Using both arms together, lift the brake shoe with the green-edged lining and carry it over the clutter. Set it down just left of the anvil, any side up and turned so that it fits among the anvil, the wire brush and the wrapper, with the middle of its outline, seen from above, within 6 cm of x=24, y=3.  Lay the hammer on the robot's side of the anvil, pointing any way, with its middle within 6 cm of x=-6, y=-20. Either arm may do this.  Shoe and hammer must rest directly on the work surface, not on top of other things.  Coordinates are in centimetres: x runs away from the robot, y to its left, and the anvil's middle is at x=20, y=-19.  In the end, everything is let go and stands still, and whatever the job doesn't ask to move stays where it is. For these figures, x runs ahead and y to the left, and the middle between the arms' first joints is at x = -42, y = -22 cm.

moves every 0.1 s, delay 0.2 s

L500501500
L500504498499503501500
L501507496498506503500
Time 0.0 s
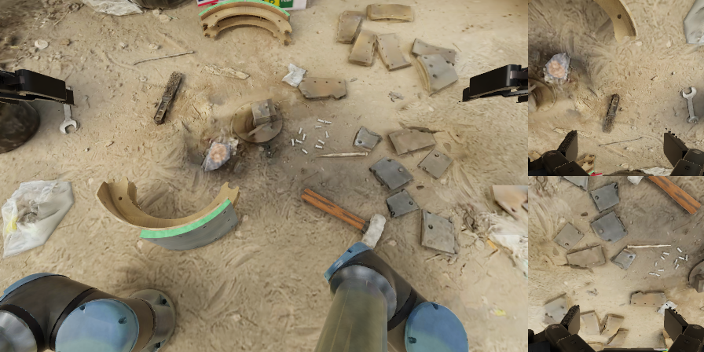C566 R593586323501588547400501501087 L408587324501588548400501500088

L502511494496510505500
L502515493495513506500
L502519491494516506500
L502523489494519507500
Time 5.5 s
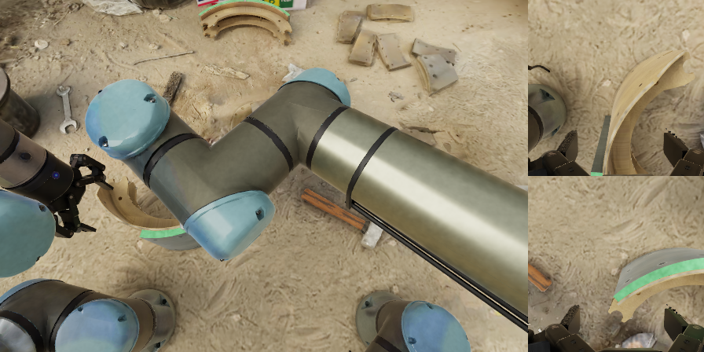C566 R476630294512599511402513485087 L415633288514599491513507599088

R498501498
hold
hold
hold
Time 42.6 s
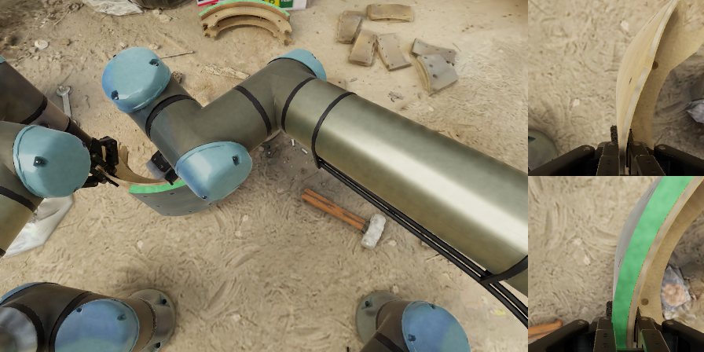C566 R473635313513599511430501572018 L415636306514598490553501585007

R497499515500487500490 L503498489501487500493
R496499515500486500490 L504498488501486500493
R496498515500486500490 L505498488501486500493
R495498515500486501490 L505498488501486500493
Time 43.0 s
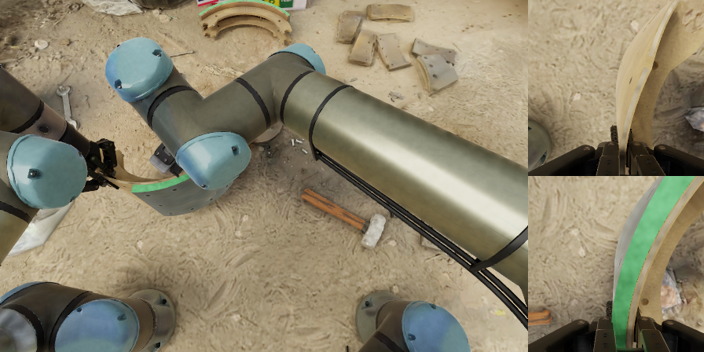C566 R472635318511599512421501561018 L416635304515599492541502591007

R494498515500486501490 L505498488501486500493
R493498515501486501490 L506498488501486500493
R493498515501486500490 L507498488501486500493
R492498515501486500490 L507498488501486500493
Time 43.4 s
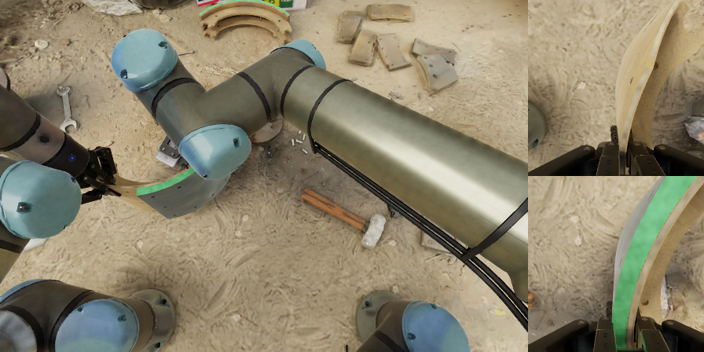C566 R471635323508599514411501546018 L418635299516599495524501597007

R492498515500487500490 L508498489500486500493
R491498514500487501490 L508498489501486500493
R491498514500487501490 L509498490501487500493
R490498513501486501490 L509498490501486500493
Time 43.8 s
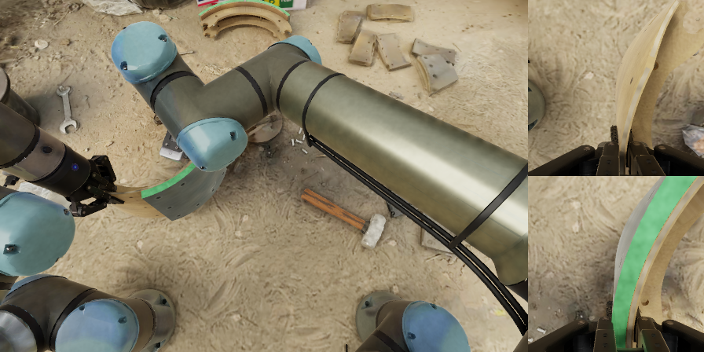C566 R468636327506599515405501530018 L420635295516599498507501600007

R490497513501486500490 L510498491500486500493
R489498512501486500490 L510498491500486500493
R489497512500486501490 L510498491501487500493
R488498511500486501490 L511498492501486499493
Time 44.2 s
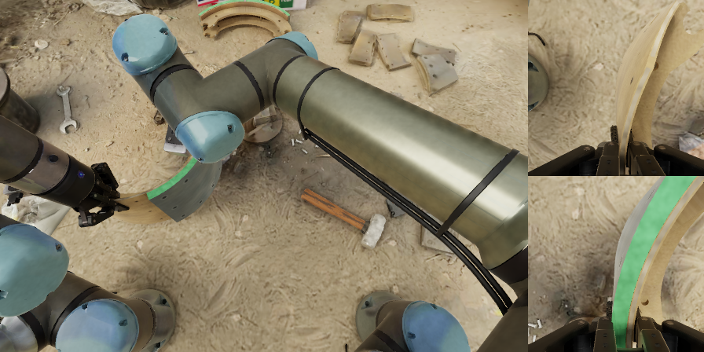C566 R465636332503599516401501514018 L423635291516599500489501599007

R488497511500486501490 L512498492501486499493
R489497511501488500490 L510499495501488500493
R490497510501489501490 L510498497501490500493
R494497510501494501490 L505499503501494500493
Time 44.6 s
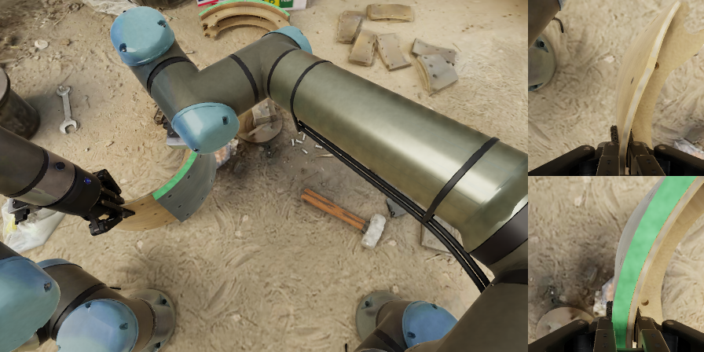C566 R461636335500599515400501496018 L427635288515599503472501596007

R496498510501497501490 L503498506500497499493
R499497511 L501498510
R499497513 L502497511
R500496514 L502497513
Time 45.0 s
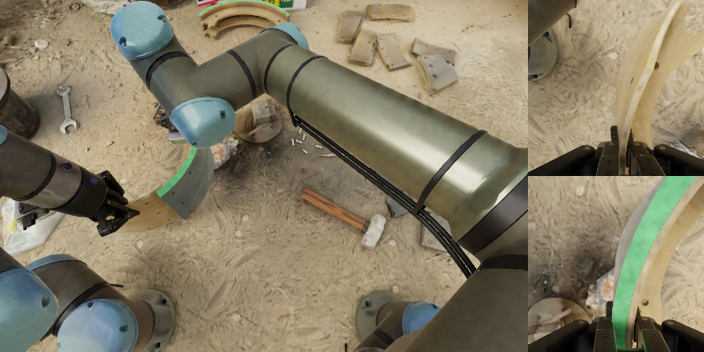C566 R460636338499599515401500489018 L429636288515599505465501594007

R500497514 L501497513
R500497513 L501497513
R499497513 L501497513
R500497514 L502497512
